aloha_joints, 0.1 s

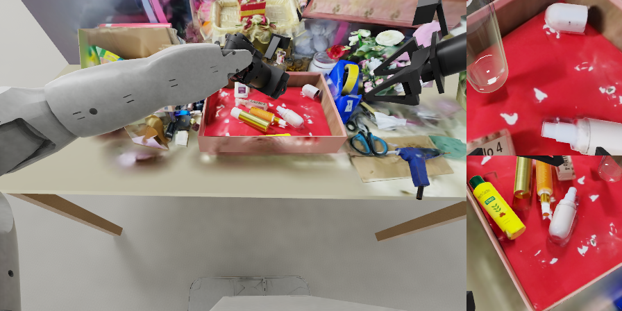R joints -97 -83 83 122 -76 -54 30, 500 -239 224, 39 58 -72, 84 -55 1, 89. L joints 83 39 -83 -104 106 42 -27, 638 -62 120, 48 -56 -67, -72 -69 6, 64. Torso joints -581. Base. Head 0 55. Camera 158 62 459, 57 0 -82, -1 -100 -1
[1.457, 0.676, -1.452, -1.824, 1.855, 0.739, -0.466, 0.71, -1.701, -1.452, 1.450, 2.136, -1.327, -0.947, 0.515, 0.99, -0.581, 0.000, 0.000, 0.000, 0.000, 0.953]

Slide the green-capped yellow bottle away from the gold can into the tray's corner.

[1.496, 0.685, -1.496, -1.808, 1.843, 0.808, -0.325, 0.69, -1.701, -1.452, 1.450, 2.136, -1.327, -0.947, 0.515, 0.99, -0.581, 0.000, 0.000, 0.000, 0.000, 0.953]
